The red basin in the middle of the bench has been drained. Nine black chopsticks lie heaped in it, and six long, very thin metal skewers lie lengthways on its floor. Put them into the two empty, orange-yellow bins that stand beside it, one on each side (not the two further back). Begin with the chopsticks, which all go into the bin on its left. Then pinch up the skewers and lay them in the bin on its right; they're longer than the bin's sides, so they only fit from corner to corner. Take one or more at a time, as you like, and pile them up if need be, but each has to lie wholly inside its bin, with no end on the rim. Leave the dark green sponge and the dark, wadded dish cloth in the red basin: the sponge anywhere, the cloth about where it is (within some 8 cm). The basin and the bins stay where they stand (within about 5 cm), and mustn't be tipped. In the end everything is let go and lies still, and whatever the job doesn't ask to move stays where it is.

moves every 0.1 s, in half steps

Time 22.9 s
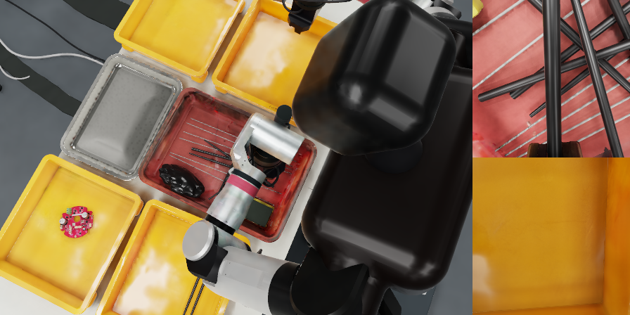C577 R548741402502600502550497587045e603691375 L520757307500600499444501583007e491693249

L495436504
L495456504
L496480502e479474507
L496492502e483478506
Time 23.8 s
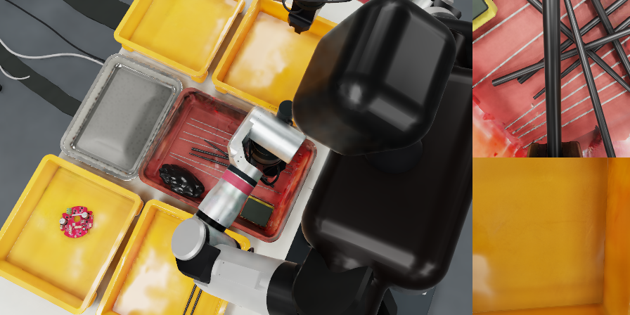C577 R548741402502600502550497587045e603691375 L518748305500600500444500583007e486687248

L457480440500496500494
L441486415500492500494e451464408
L429496394498482501494e455458384
L422498388499474503494
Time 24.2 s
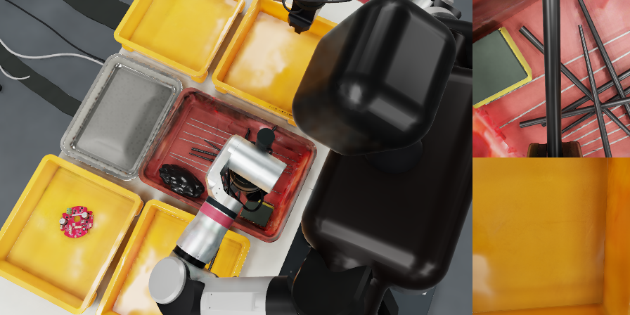C577 R548741402502600502550497587045e603691375 L506746288500600500437500578007e478681230

L424500383499468503494
L424500383497464503494
L424500383496462502494
L423500381496462502494
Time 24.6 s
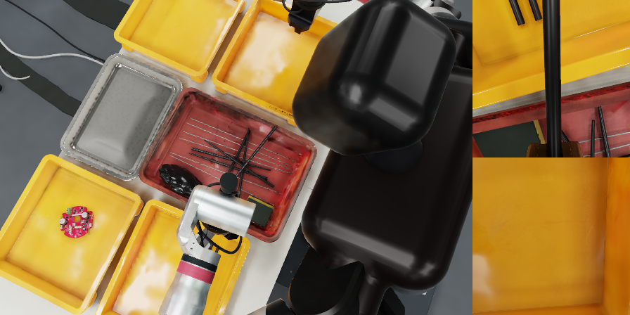C577 R548741402502600502550497587045e603691375 L490746264499600499419500559007e478671204

L424514383496466502494e535448394
L428526386496468502494e540456411
L444560402496472500494
L455586422496478500494
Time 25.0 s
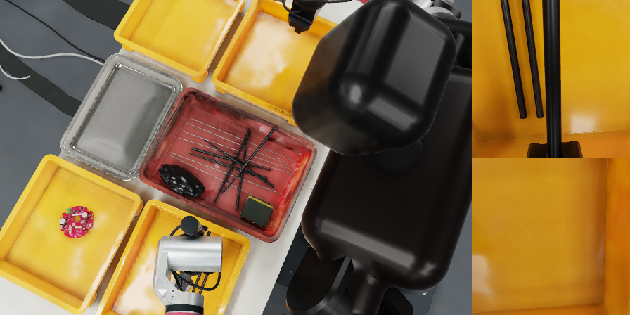C577 R548741402502600502550497587045e603691375 L476755244498600497409499541007e485664188

L478598453497488499494
L492598477
L503574497
L505550497e515540509
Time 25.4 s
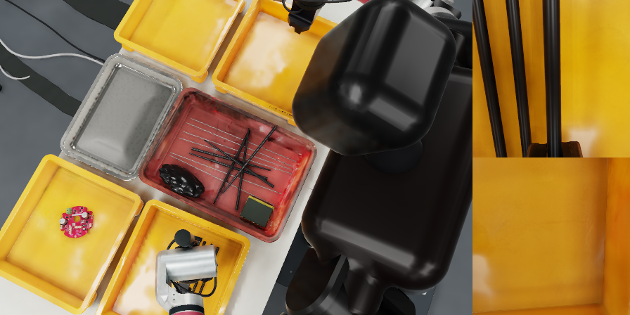C577 R548741402502600502550497587045e603691375 L474772239498600496407500538007e487672189

L503524501e512524503
L504508498
hold
hold
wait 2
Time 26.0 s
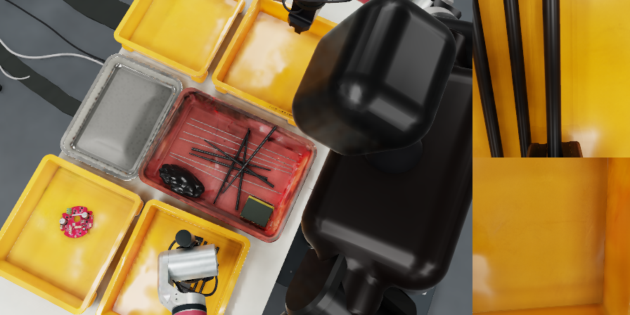C577 R548741402502600502550497587045e603691375 L474774239499600496407500538007e489674190

L500500500500500500514
L500498500500500500510
L500478500500500500507
L501458502
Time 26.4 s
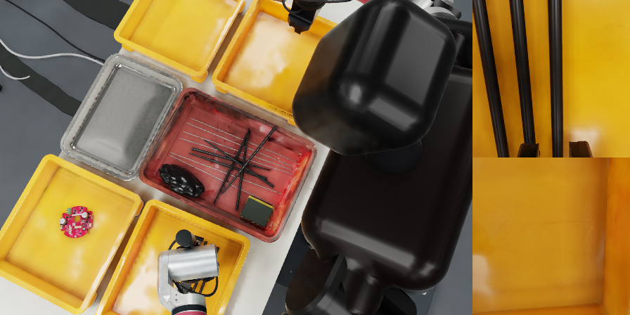C577 R548741402502600502550497587045e603691375 L475771239499600496407501538017e488673189

L504424514501502502500
L508400527
L523408560503508501500
L538424586503514501500
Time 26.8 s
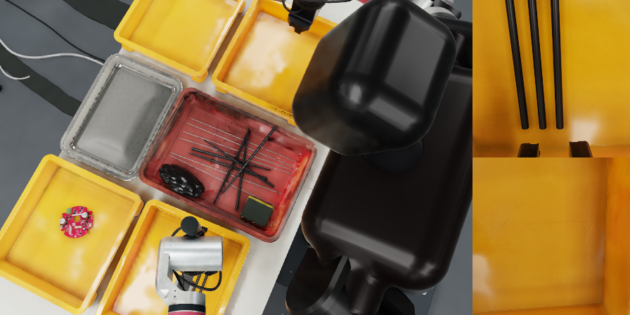C577 R548741402502600502550497587045e603691375 L479753247498600495409500541017e485668190

L553454614506518499500e483560567
L557480623506518499500e489582591
L566494628505518497500
L564496629504520498500
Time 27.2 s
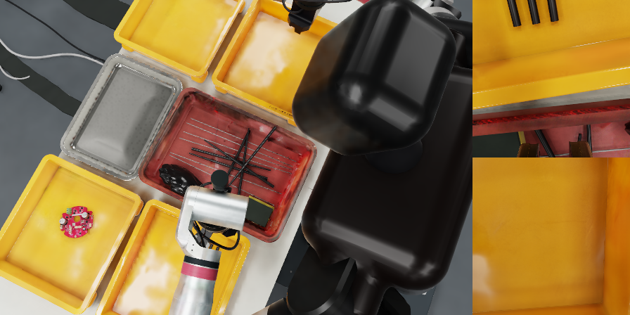C577 R548741402502600502550497587045e603691375 L491749271499600498415500553017e483681208

L563498627504520498500
L563498627504520498500
L564500625502516499500
L564504625502512499500
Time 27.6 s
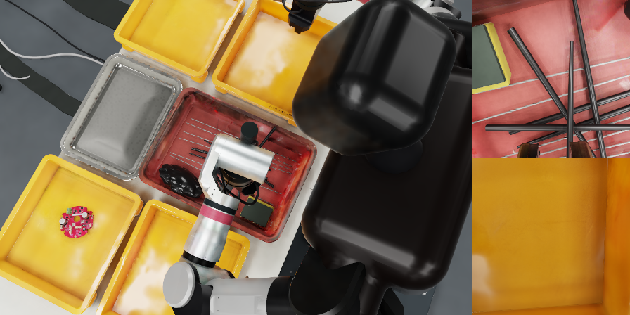C577 R548741402502600502550497587045e603691375 L504750297500600500422500562017e485689234

L557522608502508499500e527504615
L547540593e532500598
L527544554
L514542525
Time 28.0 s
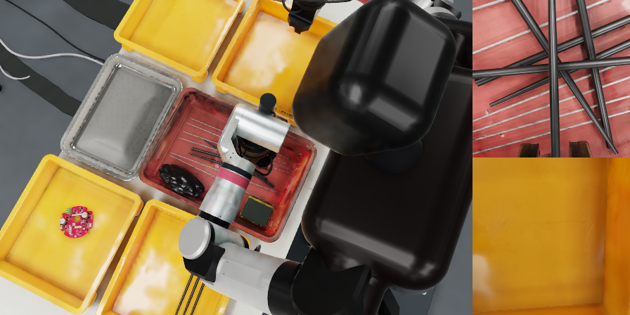C577 R548741402502600502550497587045e603691375 L512757313500600501423500564017e490691251

L500526504
L502508499
hold
hold
L502520499
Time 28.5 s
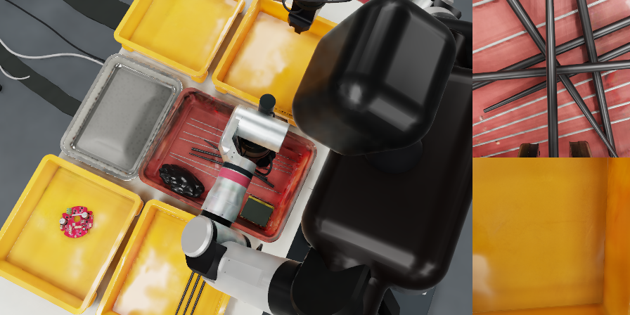C577 R548741402502600502550497587045e603691375 L512760313500600501423500564017e491692251

L502540499
L503538497
L502526499
L503516501
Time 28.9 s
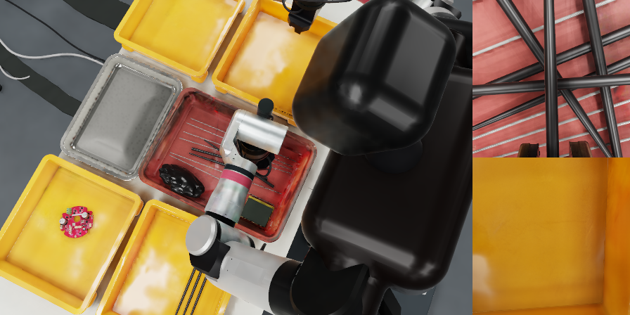C577 R548741402502600502550497587045e603691375 L512766313500600500423500564017e493693251

L502512499
L502506499500500500484
L499502498500500500484
L500500500500500500494
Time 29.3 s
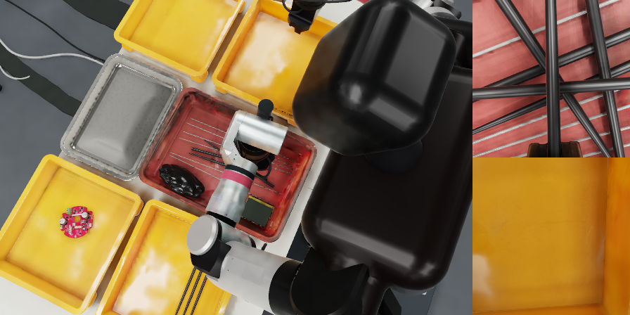C577 R548741402502600502550497587045e603691375 L512767313500600500423500564007e493693251

L500500500500500500494
L500500500500500500494
L500484500
L500470500
L496442502
L496420502
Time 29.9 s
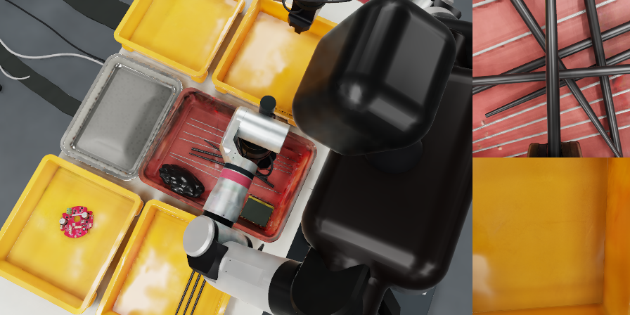C577 R548741402502600502550497587045e603691375 L513759312500600500423501564007e491691252

L495406504
L497404503e464452517
L495426504e465450519
L493450503
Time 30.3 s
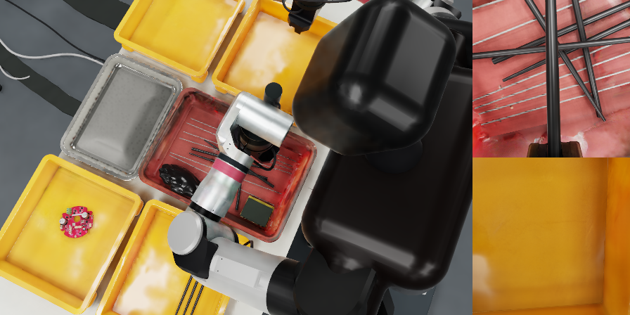C577 R548741402502600502550497587045e603691375 L513743313501600500423500564007e485684254

L496476500
L496492502e494488505
hold
hold
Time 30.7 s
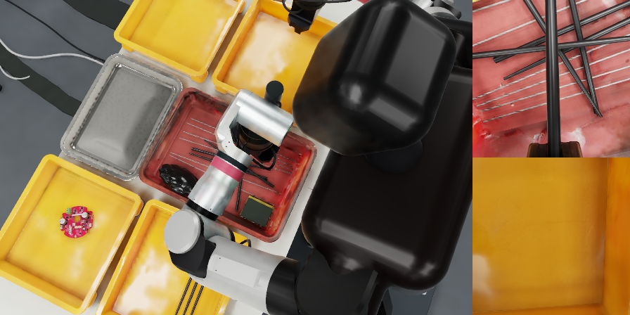C577 R548741402502600502550497587045e603691375 L512741313500600500423500564007e484682254

hold
hold
L491498484
L483498468499498503494
L465502439495494504494
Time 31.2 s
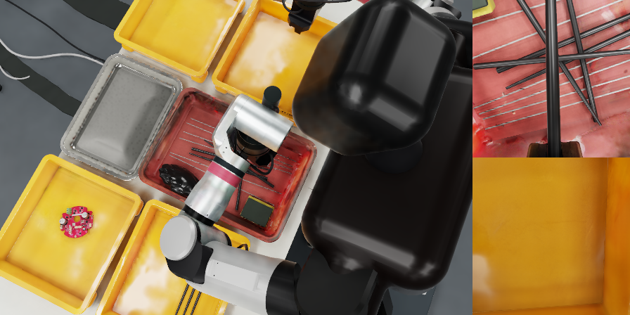C577 R548741402502600502550497587045e603691375 L510740308499600500423499564007e482681250

L453502418493494503494e458470433
L445502400491490504494e455460417
L435498393493490508494
L437500388491488509494
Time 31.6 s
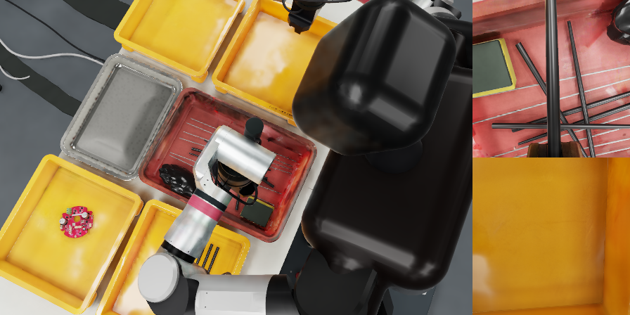C577 R548741402502600502550497587045e603691375 L498740288495600494419499558007e475675233

L439502387488486508494
L439502387488484508494
L437500388487484506494
L437500388487486506494e501448411
